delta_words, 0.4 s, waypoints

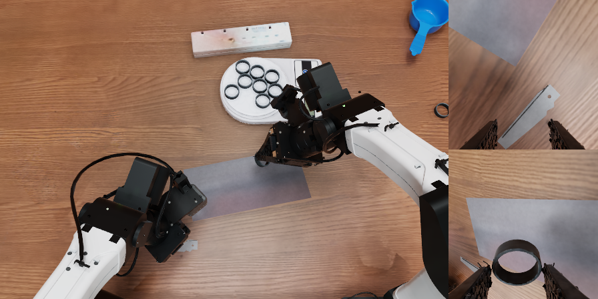R 68 823 274, -59 81 -3, 80 59 8, 31. L -104 837 136, 27 96 10, 68 -12 -73, 33. Camera 901, -1 94 33, 100 1 0

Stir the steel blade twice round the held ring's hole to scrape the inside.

R left 21 up 34 near 4 tipnear 3 cw 2 tipleft 15 close 31 L left 12 near 11 tipaway 1 cw 32 tipleft 14 open 8
